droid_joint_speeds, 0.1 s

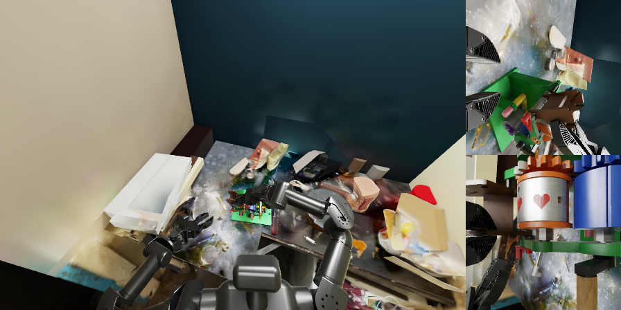R joints -102 -37 91 -99 100 -40 -24, 498 67 213, 13 75 -64, -99 17 -1, 6. L joints 37 69 25 -132 75 19 -9, 439 214 146, 69 -65 -32, -61 -76 22, 37. Camera -75 76 1192, 70 -1 -71, -2 -100 0

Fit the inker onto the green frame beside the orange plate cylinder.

[0.08, -0.05, 0.03, 0.00, 0.16, 0.18, -0.13, 1.00, 0.00, 0.00, 0.00, 0.00, 0.00, 0.00, 0.00, 0.65]
